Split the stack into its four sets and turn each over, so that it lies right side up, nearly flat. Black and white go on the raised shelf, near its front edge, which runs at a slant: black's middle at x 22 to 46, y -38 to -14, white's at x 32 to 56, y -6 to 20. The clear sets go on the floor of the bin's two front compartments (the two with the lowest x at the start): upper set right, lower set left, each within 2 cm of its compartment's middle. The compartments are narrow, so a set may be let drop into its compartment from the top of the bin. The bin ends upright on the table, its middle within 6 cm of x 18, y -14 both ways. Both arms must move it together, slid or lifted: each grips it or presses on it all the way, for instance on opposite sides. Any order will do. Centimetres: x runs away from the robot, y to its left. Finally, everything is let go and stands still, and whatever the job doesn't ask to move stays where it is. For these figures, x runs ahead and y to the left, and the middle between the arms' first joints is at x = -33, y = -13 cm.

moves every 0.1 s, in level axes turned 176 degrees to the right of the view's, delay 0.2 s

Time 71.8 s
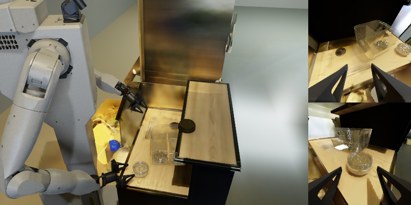C587 R515819293410511458458498591089e622735364 L491788195428551548556501583060e629720144

hold
hold
hold
hold
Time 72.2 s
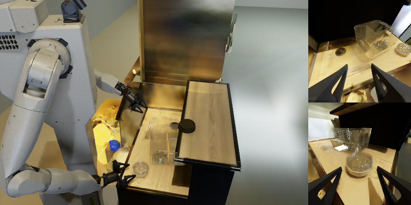C587 R513820293410510458458499591089e621736362 L491788195428551548556501583060e629720144

hold
R493501497
R487502494
R484502493
R485498495
R488498496
R490501498
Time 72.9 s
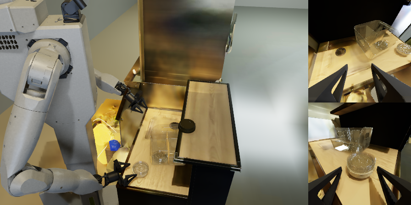C587 R511820291410509457457500590089e620738360 L491788195428551548556501583060e629720144

R490501497e499504490
R489500497e499505490
R490499496
R492501496
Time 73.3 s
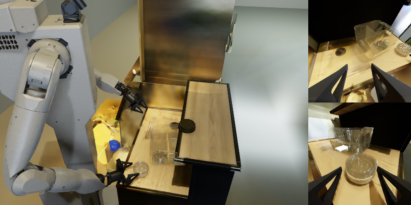C587 R508821290410509457457500590089e619739359 L491788195428551548556501583060e629720144

R493501497
R494499498
R496499499
R498500499
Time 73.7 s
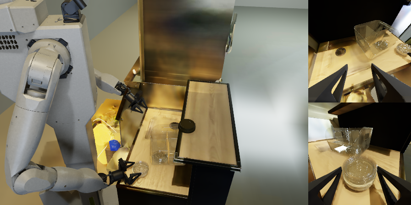C587 R505821290410509458458500591089e618740357 L491788195428551548556501583060e629720144

R498500499
hold
hold
hold
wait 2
